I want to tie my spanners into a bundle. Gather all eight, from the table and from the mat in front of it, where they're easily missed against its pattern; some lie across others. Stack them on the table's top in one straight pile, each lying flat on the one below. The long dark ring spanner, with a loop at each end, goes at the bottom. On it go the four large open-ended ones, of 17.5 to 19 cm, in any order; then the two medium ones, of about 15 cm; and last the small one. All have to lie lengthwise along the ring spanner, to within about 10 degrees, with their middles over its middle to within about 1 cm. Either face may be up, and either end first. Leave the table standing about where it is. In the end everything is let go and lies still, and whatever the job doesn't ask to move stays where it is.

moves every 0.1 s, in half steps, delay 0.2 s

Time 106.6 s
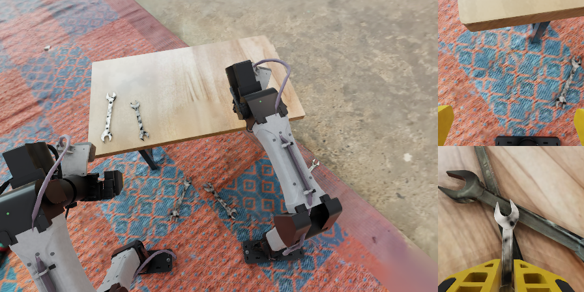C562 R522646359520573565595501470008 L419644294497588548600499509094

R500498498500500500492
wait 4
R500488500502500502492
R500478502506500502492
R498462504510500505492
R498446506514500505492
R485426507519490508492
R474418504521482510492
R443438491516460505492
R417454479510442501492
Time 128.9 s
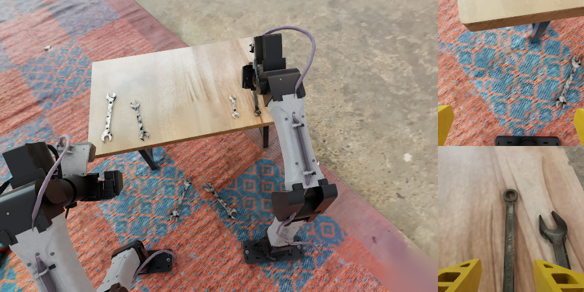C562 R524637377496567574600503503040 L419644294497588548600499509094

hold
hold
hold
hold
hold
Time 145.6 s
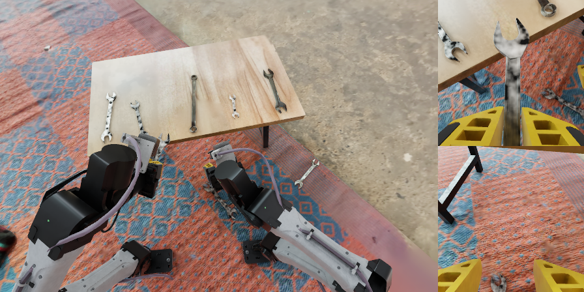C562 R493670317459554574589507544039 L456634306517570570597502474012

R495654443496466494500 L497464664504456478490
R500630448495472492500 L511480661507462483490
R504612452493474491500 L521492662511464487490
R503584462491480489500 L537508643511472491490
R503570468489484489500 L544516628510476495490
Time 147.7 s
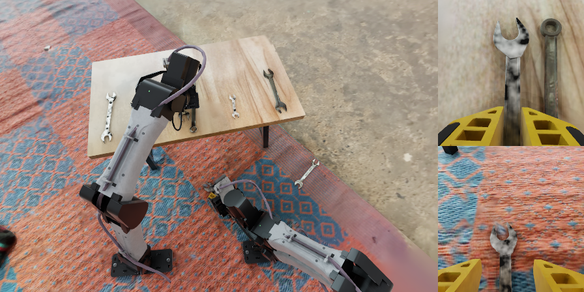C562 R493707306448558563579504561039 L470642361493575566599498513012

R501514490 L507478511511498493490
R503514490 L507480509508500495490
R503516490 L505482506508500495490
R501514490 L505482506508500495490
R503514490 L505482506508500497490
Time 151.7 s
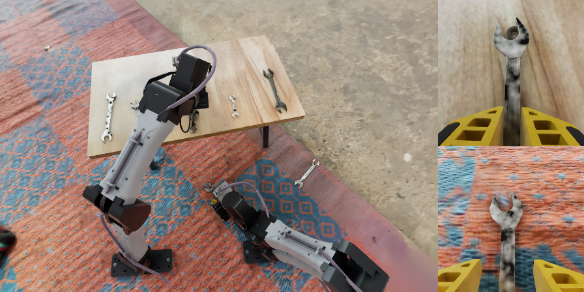C562 R495716303452568556577503564039 L478638360499571570600494508012

R502514496496500496500 L500512494
R500512498496500496500 L500512494
R502514496496500494500 L500512494
R502516496495500494500 L500512494
R502512498 L500512494
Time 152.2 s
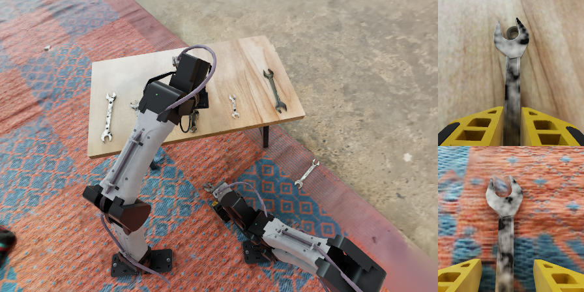C562 R496719301455572553577501564039 L478638360499571570600494508012

R500500500500500500500 L500500500500500500490
L500500500500500500490
hold
R502504498
R502504498498500498460 L500504500
R502504498498500498460 L500510498498500502490
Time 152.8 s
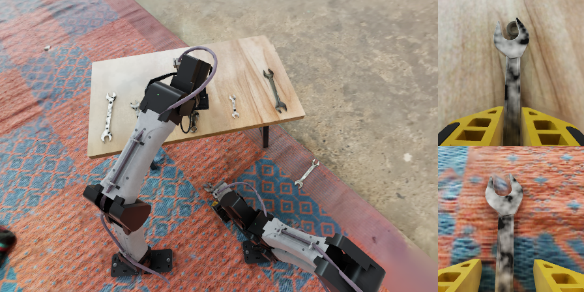C562 R496719302455572553577501564039 L478640360498572569600495508012

R502504500498500498486 L498514498
R502504500498500498488 L498516496496500504490
R502504498498500498488 L496518496494500504490
R500504498498500498488 L496514496496500504490
R502504498 L496518496494500504490
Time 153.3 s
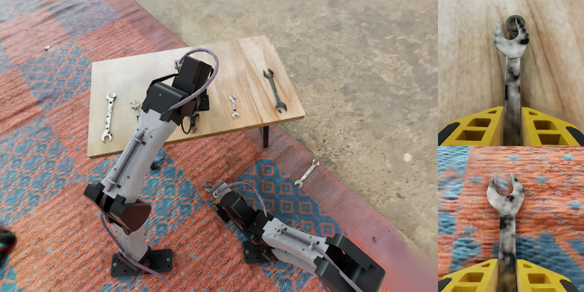C562 R496719301455572553577501564013 L478642360497573568600496508012

R502504500 L496522496494500504490
R502504500 L496520496494500504490
R502504498 L496522496494500504490
R500504498 L496520496494500504490
R500504498 L496524496492500503490
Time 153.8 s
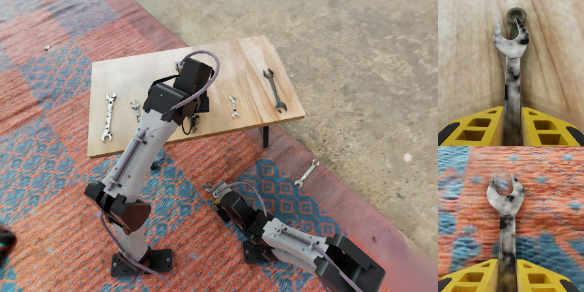C562 R496719301455572553577501564013 L478644360497574567600497508012

R502504500 L496528494492500505490
R502504500 L496532494490500505490
R500500500500500500490 L500500500500500500490
hold
hold
hold
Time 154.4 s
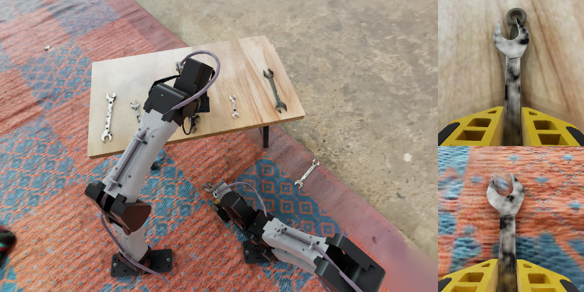C562 R496719301455572553577501564013 L478644360496574567600498508012

L500502500500500500518
L500502500500500500518
L500502500500500500514
hold
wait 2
R498490504504500504490 L500492500502500500500
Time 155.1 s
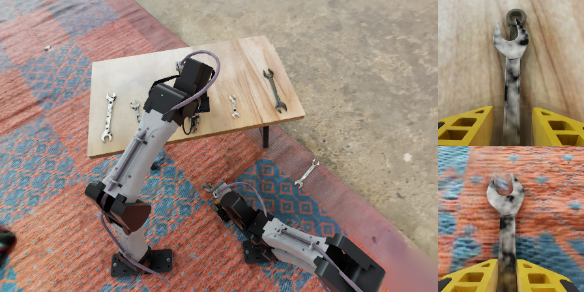C562 R496719301455572553577501564013 L478644360496574567600498508029

R494480505505500508490 L500482500504500498500
R489464509511500513490 L502466502508500495500
R483448515516500519490 L502450502513500493500
R477428516518500520490 L482432503517502491512
R475414516518498520490 L462424499517502491512
R466378517519496516490 L416428491514504495505
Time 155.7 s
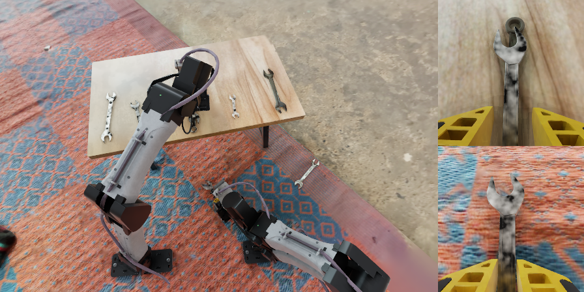C562 R495715302450567556576503565013 L478641361497572569600496508032

R452332522523492518490 L371428483512504497500
R449298516527490518490 L342442471510504501500
R457288509529490518490 L340462467506506504500
R470288500527490518490 L348486464504506506500
R480288498527492518490 L352500464501508508500
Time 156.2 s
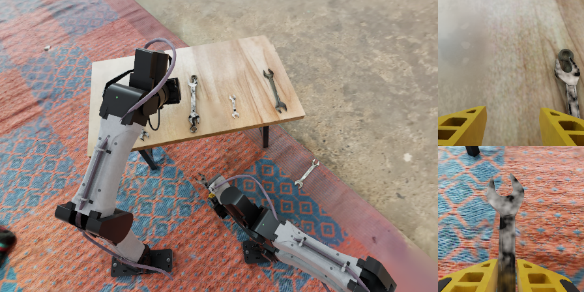C562 R490694302445562556572502569013 L455630359496566575599493512040

R490288505523500518490 L367506461503508508500
R495290514521506516490 L379504460505510508500
R500306548511522513490 L411514463504512506500
R502332576502536506490 L432520468500512506500
R503370615492552503490 L468528479496514502500
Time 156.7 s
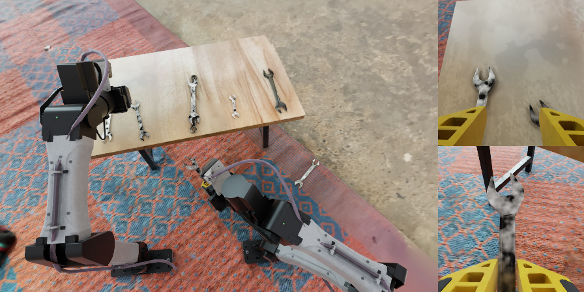C562 R487657301439552559569499572013 L422631352489564576598497517040

R505394639488564505490 L487530489494512500500
R507418655487570507490 L502516494498510500500
R509434659487572509490 L504502496500508500500
R515442662493572511490 L502492494502506500500
R517452666497570512490 L502490494504506498500
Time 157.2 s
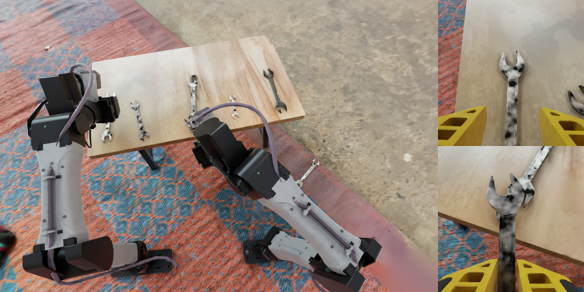C562 R485640326465565567588500547013 L415637350490567574599499514040

R518466654501566512490 L500490494
R519474642503560510490 L500492494
R511484611505550510490 L500492494
R503488593509540509490 L500494494
R494488554509528507490 L500492494
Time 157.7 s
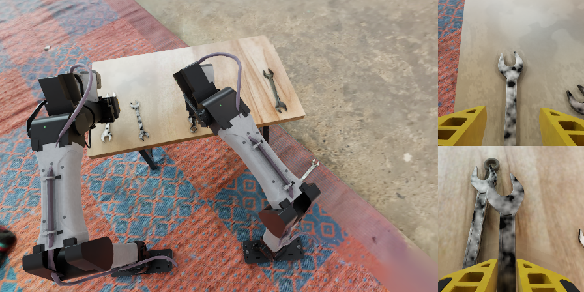C562 R485640357492572569599501510013 L415637350491566574599499513040

R488486527510518505490 L500492494
R495476512510512505490 L500492494
R501470510511510507490 L500492494
R501470508512508505490 L500492494
R499474508512508505490 L500492494
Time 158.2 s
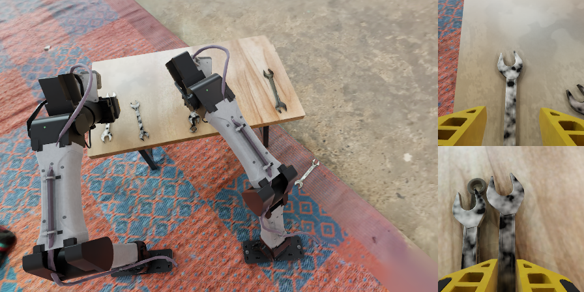C562 R484643365500573569600502499013 L415637350491566574599499513040

R499474508512508505490 L500492494
R499474508512506505490 L500494496
R499474508512506505490 L500496498
R501474508510506505490
R502476506510506503490
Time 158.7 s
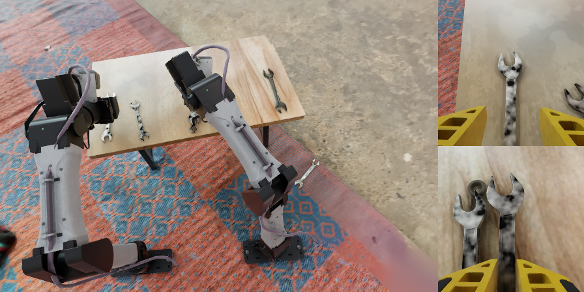C562 R484642365500572569600502498013 L415636349492565575599498512040

R501476508510506503490
R502476506510506503490
R501476508510506503490
R501476508510506503490
R501476508510506503490
R502476506510506505490
R502476506510506505490
R500478506510506505490
R500478506510506503490
R500478506510504503490
